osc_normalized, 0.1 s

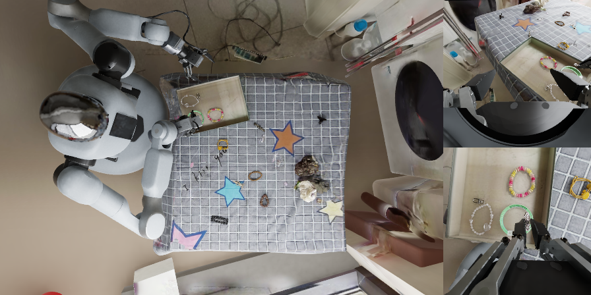R 318 120 57, 33 28 -90, 63 -77 0, 14. L 295 335 156, 79 -20 -59, -25 -97 -1, 98. Camera 365 46 1979, 5 1 -100, 94 33 5

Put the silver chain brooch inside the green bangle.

[-0.017, 0.024, -0.056, 0.002, 0.008, -0.010, 1.00, 0.000, 0.000, 0.000, 0.000, 0.000, 0.000, -1.00]
